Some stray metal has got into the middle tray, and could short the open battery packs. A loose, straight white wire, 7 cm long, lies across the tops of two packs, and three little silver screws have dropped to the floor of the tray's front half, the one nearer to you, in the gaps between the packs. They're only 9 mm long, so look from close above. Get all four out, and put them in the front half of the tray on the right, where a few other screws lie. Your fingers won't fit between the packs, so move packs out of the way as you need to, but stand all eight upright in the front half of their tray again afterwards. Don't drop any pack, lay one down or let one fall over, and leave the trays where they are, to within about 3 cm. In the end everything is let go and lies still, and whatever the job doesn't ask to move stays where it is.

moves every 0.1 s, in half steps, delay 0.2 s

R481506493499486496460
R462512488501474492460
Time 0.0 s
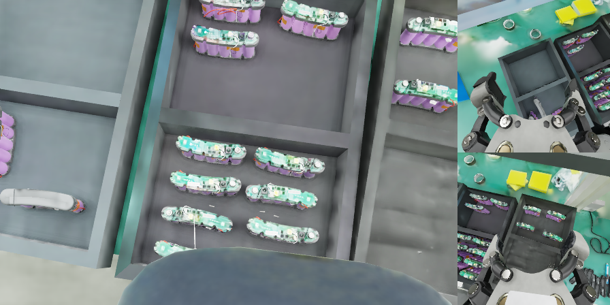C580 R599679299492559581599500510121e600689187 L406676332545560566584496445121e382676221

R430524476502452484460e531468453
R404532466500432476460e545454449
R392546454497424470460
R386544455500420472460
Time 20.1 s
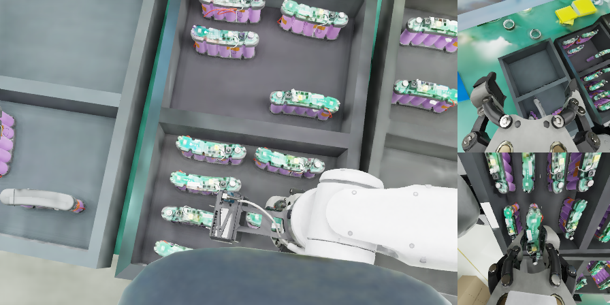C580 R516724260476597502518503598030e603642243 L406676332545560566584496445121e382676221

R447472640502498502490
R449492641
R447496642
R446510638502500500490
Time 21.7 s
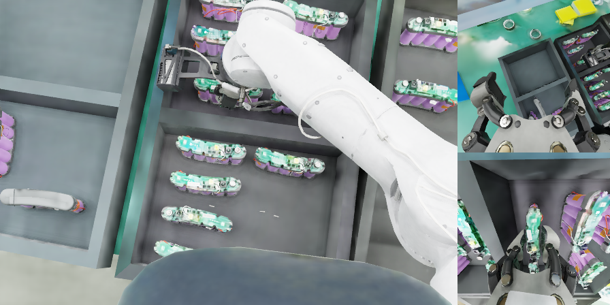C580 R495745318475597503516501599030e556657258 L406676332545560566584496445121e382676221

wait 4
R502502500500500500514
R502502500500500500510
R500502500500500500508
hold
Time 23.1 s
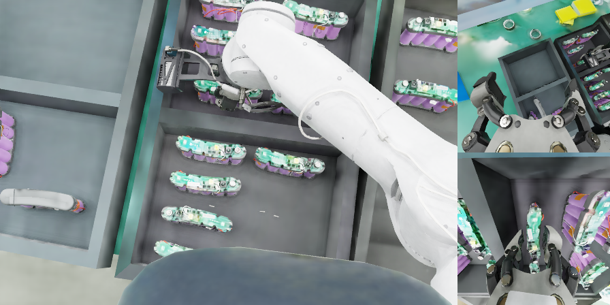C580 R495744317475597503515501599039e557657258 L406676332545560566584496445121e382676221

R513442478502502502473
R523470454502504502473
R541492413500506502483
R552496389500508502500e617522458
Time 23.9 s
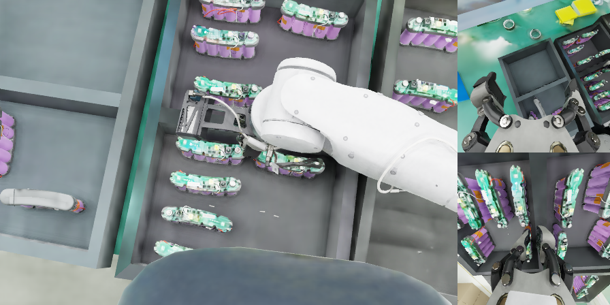C580 R505731292474596506523500597013e587655250 L406676332545560566584496445121e382676221

R548562391498508502500
R541592409498506502500e540550433
R527604437e515556451
R514602459494504501500
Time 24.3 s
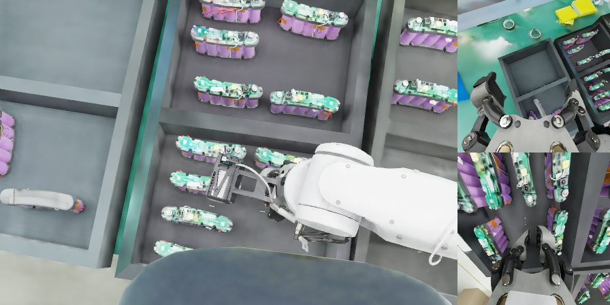C580 R515740270473596509528499596013e601659238 L406676332545560566584496445121e382676221

R506576485
R503552491
R500522498
R500506498
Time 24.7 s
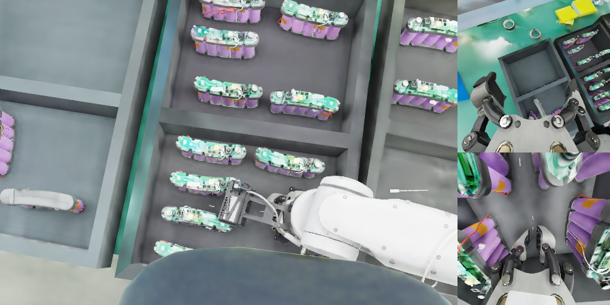C580 R518757264472596508530501595013e602667232 L406676332545560566584496445121e382676221

hold
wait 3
R500508500
R500518500
R502518498
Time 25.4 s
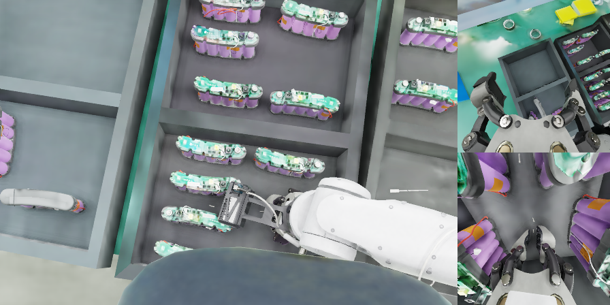C580 R517759264472596508530501595013e601668232 L406676332545560566584496445121e382676221

R502510498
R500506500500500498493
R500506500500500498494
R500506502502500500491
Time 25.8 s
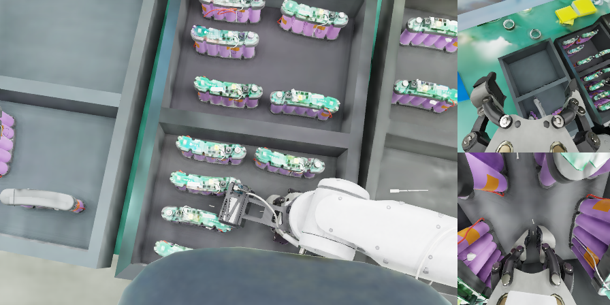C580 R517761263473596508530501595011e601669232 L406676332545560566584496445121e382676221

R503504506502502500495
R505502509
R505500507
R505500507
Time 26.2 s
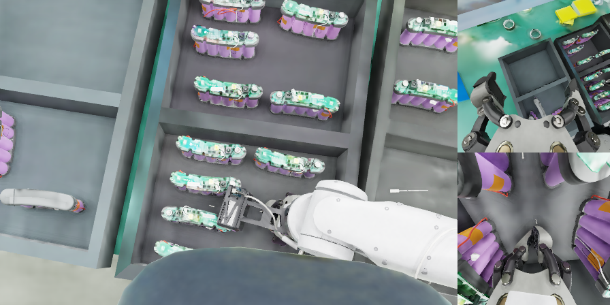C580 R517761262472596507529502596001e600669232 L406676332545560566584496445121e382676221

R505482505
R505464503
R501434504
R501414506
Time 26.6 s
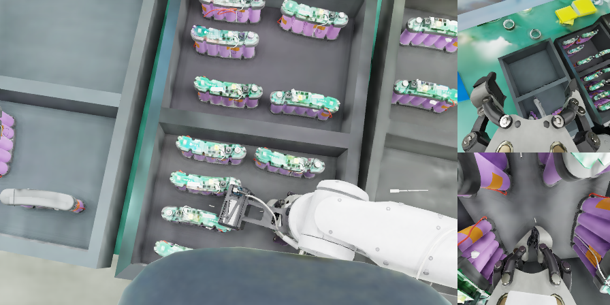C580 R518759262473596507530501595001e601668232 L406676332545560566584496445121e382676221

R499424508
R501444508e513490494
R503472504e507500493
R498490502
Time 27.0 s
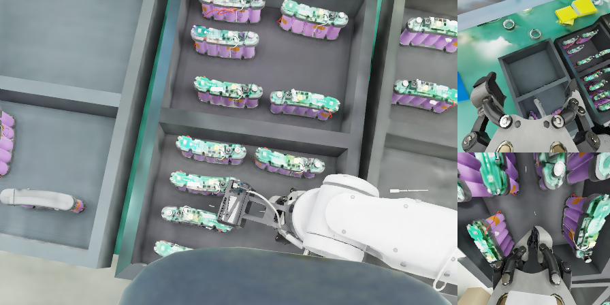C580 R518746263473596508530501595001e604664232 L406676332545560566584496445121e382676221

hold
hold
R504478499
R506458499
R535440505502498502500
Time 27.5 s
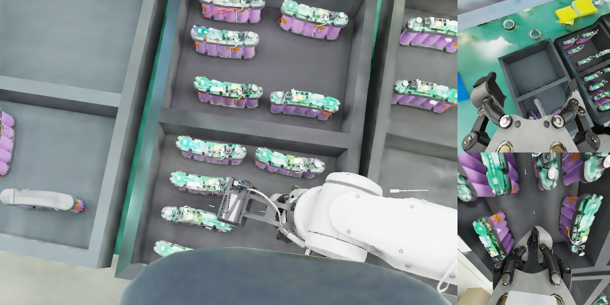C580 R518743263473596508530501595001e606663231 L406676332545560566584496445121e382676221

R563434504502496502500
R606460506504496501500
R630484506504494501500
R648502503502496500500
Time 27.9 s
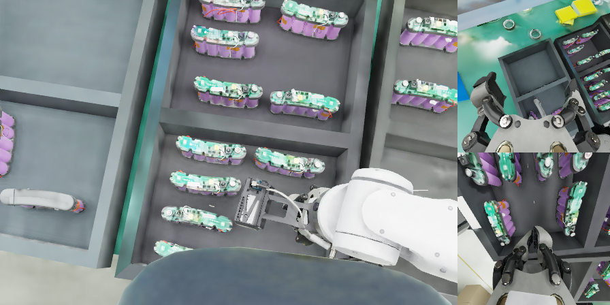C580 R526732262471596507527501596001e612657225 L406676332545560566584496445121e382676221

R646506504500498500500e544464390
R642530502500498500500e528478407
R632552502500498500500
R604586494
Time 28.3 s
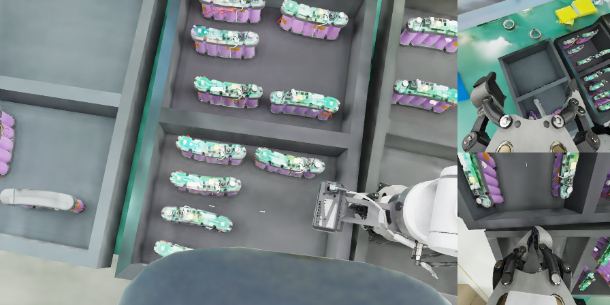C580 R552732263469595506520500598001e623649207 L406676332545560566584496445121e382676221

R578610494498502500500
R541606488
R517588491
R501556496
